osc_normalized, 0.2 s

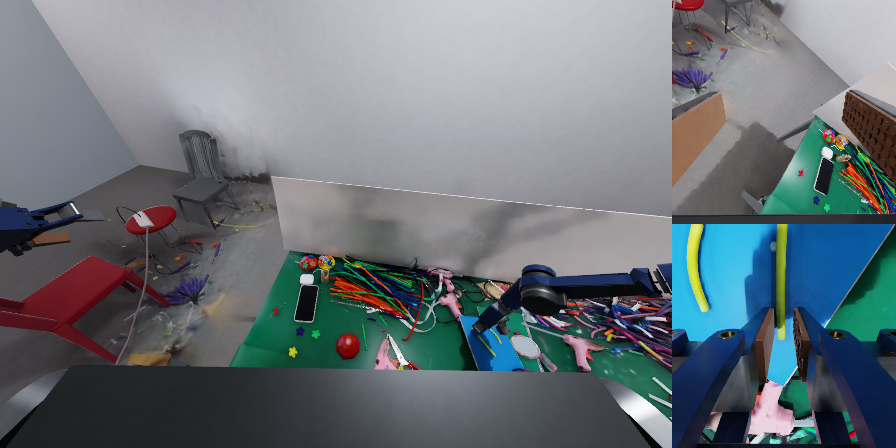R 320 -496 52, 0 0 -100, -43 90 0, 14. L 336 525 511, 77 1 -64, 34 -85 41, 75. Base. Camera 16 -1 822, 74 0 -67, 1 -100 1

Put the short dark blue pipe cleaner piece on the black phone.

[0.003, 0.001, 0.044, 0.000, 0.000, 0.000, 0.29, 0.000, 0.000, 0.000, 0.000, 0.000, 0.000, -1.00, 0.000, 0.000, 0.000]
